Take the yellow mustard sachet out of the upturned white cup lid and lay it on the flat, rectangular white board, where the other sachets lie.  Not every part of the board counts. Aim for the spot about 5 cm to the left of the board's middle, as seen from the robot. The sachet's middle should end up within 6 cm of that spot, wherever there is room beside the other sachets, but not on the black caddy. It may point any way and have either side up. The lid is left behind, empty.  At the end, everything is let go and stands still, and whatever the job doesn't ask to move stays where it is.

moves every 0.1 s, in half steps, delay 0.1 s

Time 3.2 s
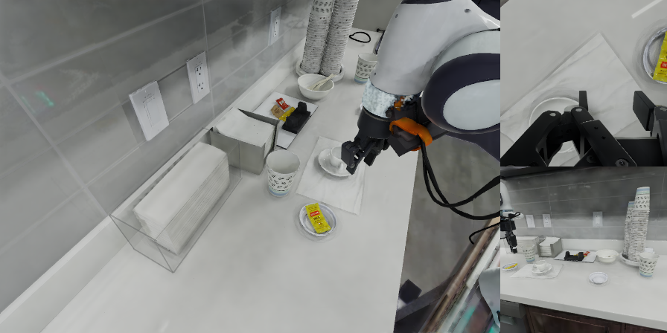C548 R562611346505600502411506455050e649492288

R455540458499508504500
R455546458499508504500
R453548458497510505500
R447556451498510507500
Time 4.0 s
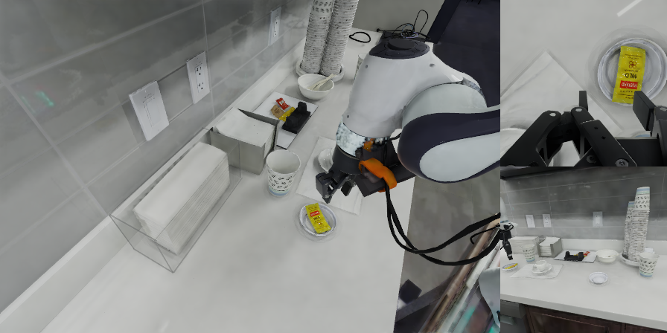C548 R549624334501600500408501461050e640493295

R472542476499506502500
R477536481
R480530484
R484518492
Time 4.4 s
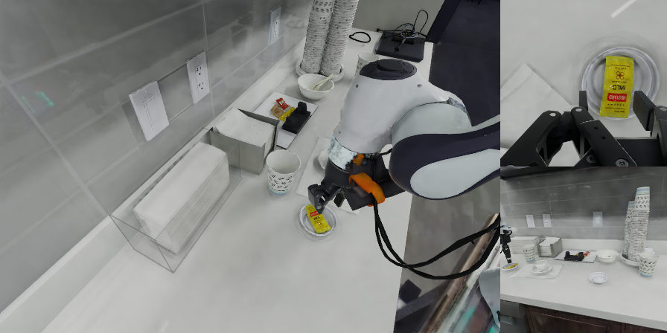C548 R547630331501600499407500462050e636494298

R485514496
R487514497
R487516499
R489518498
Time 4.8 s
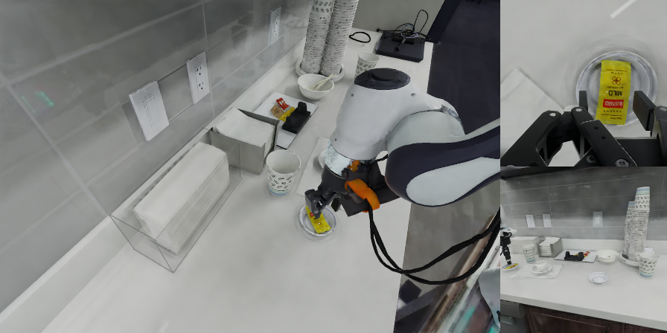C548 R546632330500600499407500462050e634495299

R489520497
R489514498
R489508498
R492502500
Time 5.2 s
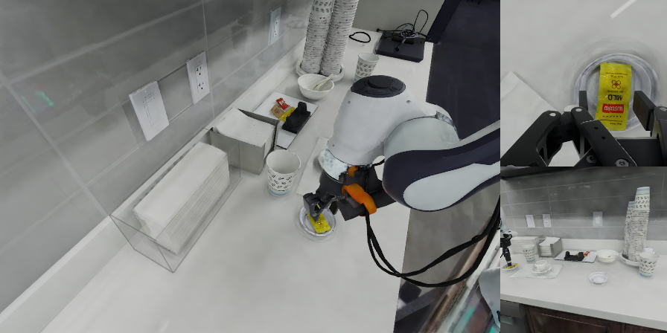C548 R545634330501600499407500462050e632495301

R492500500
R492498500
R494498499
R494500499
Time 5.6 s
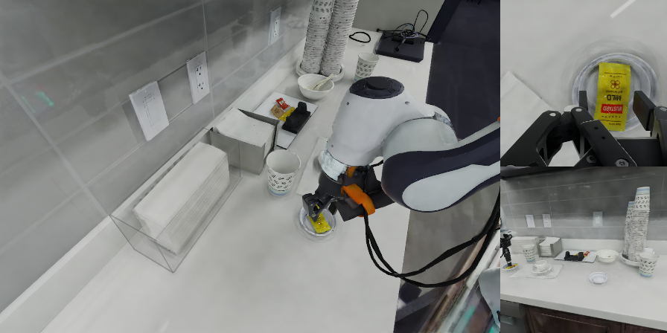C548 R545634330500600499407500462050e632496301

hold
hold
hold
hold
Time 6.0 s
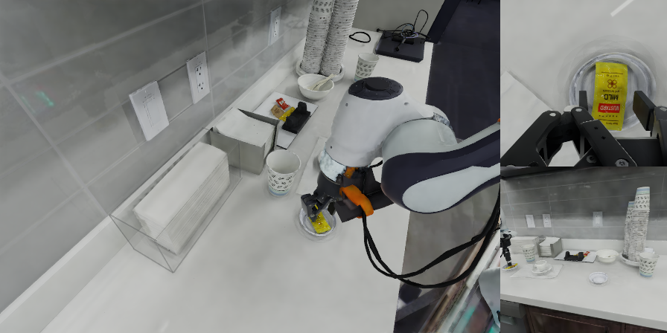C548 R544634330500600500407500463050e632496301

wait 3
R498504500500506500500
R492510500500512500500
R494518499500510500500
R494524499
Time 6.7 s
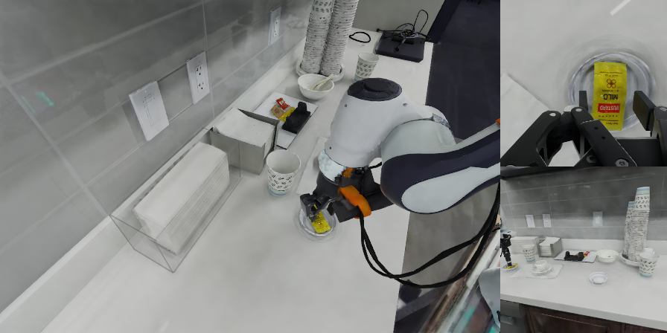C548 R544635330500600500406500466050e631496302

R498522499
R498520499
R498518500
R498514500
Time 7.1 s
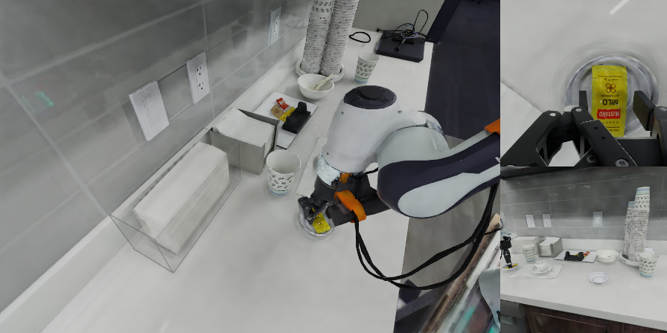C548 R543638330500600500406500467050e629497303

R500514502
R500516502
R500514502
R501514504
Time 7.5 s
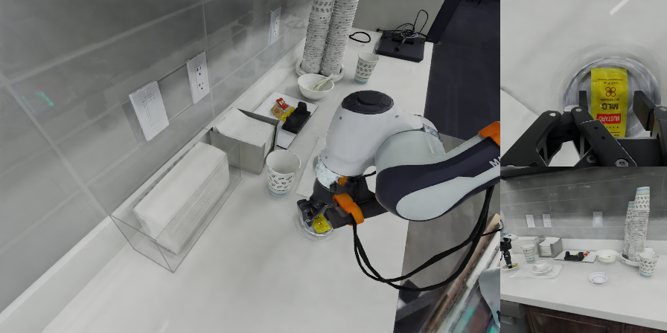C548 R543640329500600500406500467050e628498305

R501508504
R501504504
R501502506
R501500506
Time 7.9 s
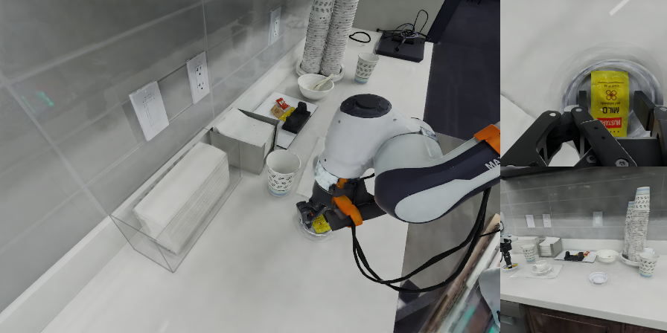C548 R543641330500600500405500467050e627498305

R503500505
R503502505
hold
hold
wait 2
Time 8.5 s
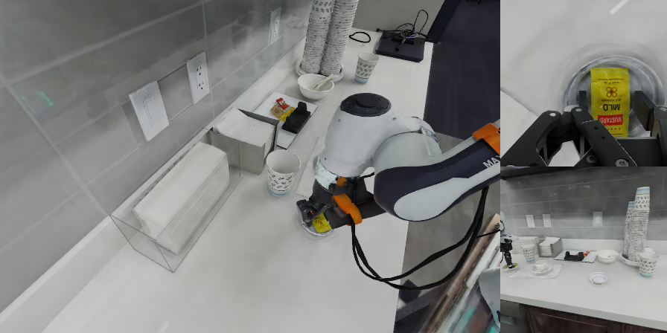C548 R543641330500600500405500468050e627498305

hold
hold
hold
hold
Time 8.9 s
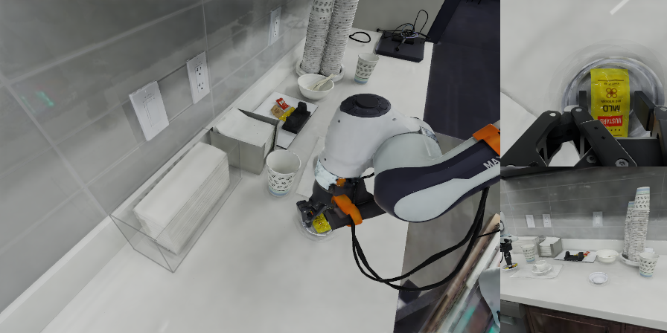C548 R543641330500600500405500467050e627498305

hold
R500500500500500500460
R500500500500500500460
R500500500500500500460
R500500500500500500462
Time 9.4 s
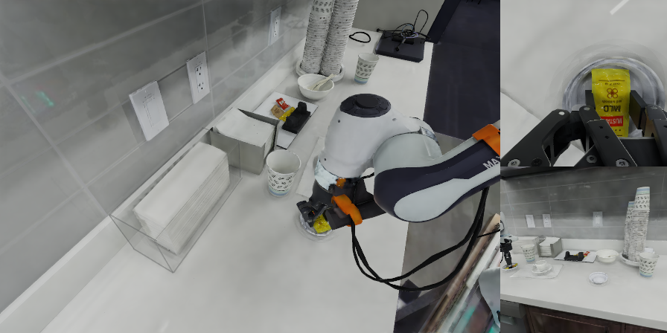C548 R543641330500600500405500467036e627498305

R500500500500500500464
R500500500500500500464
R500500500500500500464
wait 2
R500480502
R500460502
R506426509
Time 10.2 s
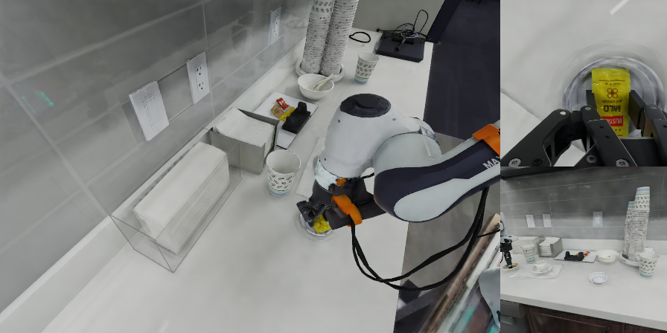C548 R543641330500600500405500467036e628497304

R513396513500496500490
R526368533500492500490
R539354550502488500490
R548364579502486500490
